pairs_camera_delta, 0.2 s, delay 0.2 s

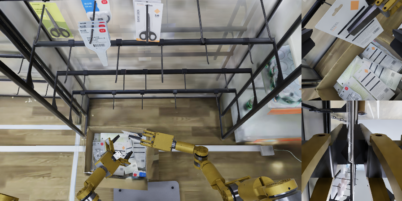R -99 186 1415, -94 -17 30, -26 91 -31, 5. L -130 217 1327, 33 -35 88, 62 78 8, 90. Camera 1909, -1 -35 -94

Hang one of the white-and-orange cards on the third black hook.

R: position x=-1 y=+3 z=-1 rotation rx=-44.3 ry=-7.9 rz=+13.5 grip=-5 | L: position x=+2 y=-1 z=-2 rotation rx=-15.1 ry=+16.5 rz=-40.6 grip=+1
